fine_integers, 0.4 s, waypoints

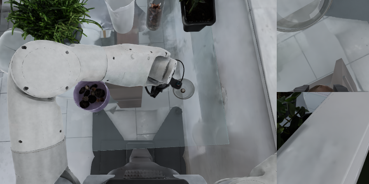R 563 -500 409, 72 41 -56, 50 -87 1, 80. L 361 -85 107, 3 -18 -98, -90 43 -10, 19. Camera 157 12 855, 22 0 -97, 0 -100 0
56319,-49999,40869,-24953,-6750,-13306,7959,36131,-8544,10660,16162,-25952,2545,1885

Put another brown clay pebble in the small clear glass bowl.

56319,-50000,40869,-24953,-6750,-13306,7960,36906,-16514,8711,15391,-26047,3002,680
